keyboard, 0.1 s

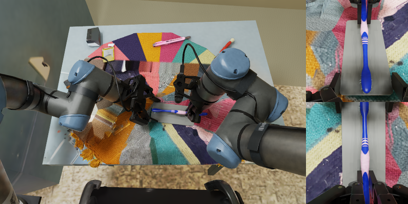R 88 734 320, -23 97 4, 14 0 99, 12. L -23 755 336, 70 71 -10, -13 0 -99, 75. Camera 765, -4 90 44, 100 5 0

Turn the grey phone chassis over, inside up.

R> d4 r2 s1 x12 L> x11
